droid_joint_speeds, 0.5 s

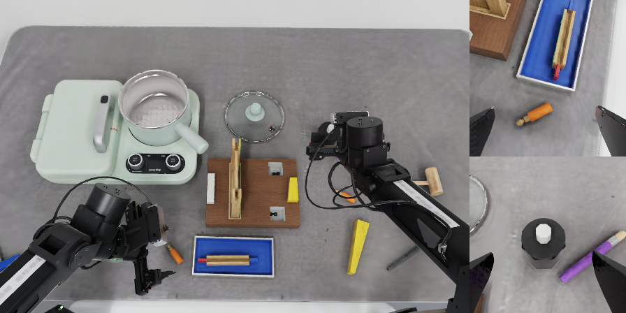R joints 12 86 51 -4 5 7, 420 -238 107, 73 3 -68, 4 -100 0, 84. L joints -27 59 38 -44 29 42, 165 129 95, 9 -58 -81, -97 -23 6, 85. Camera 8 12 849, 44 -2 -90, 1 -100 3

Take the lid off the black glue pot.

[0.00, 0.00, 0.00, 0.00, 0.00, 0.00, 0.02, -0.33, 0.27, 0.04, 0.22, -0.11, -0.04, 0.02]
